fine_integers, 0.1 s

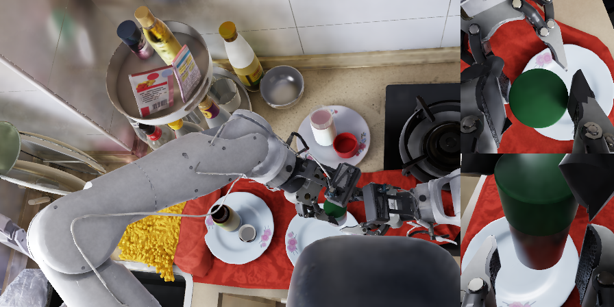R 327 60 147, -12 97 -23, 99 12 -1, 61. L 325 64 211, -25 -61 -75, -93 38 0, 44. Camera 117 -10 1131, 31 30 -90, 10 -96 -28
32706,6025,14742,-12809,-14351,-10075,6141,32482,6388,21104,13873,-20628,5217,4437

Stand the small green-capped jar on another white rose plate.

32759,6729,14747,-12806,-14390,-10063,6196,32486,6377,21107,13877,-20623,5215,0
